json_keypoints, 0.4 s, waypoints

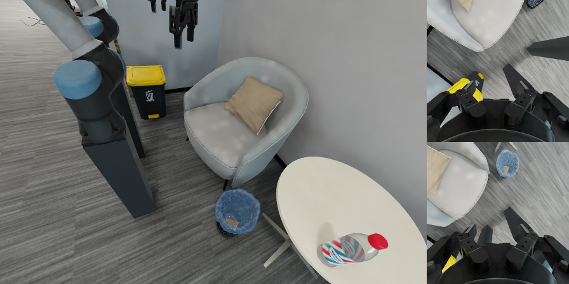R 322 -245 1052, -3 0 -100, -65 -76 2, 85. L 332 258 1038, -6 0 -100, -66 -75 4, 85. Camera 161 -823 1242, 33 59 -74, 92 -38 11
{"right": {"points": [325.7, -244.8, 1171.7, 356.4, -204.7, 1050.8, 288.1, -284.4, 1052.6]}, "left": {"points": [339.3, 258.0, 1157.5, 297.6, 218.9, 1039.7, 366.5, 298.0, 1035.7]}}

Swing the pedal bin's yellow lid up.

{"right": {"points": [325.6, -244.8, 1171.6, 356.3, -204.7, 1050.8, 288.0, -284.4, 1052.6]}, "left": {"points": [390.1, 398.7, 1061.4, 357.0, 324.2, 958.9, 389.5, 420.4, 932.2]}}
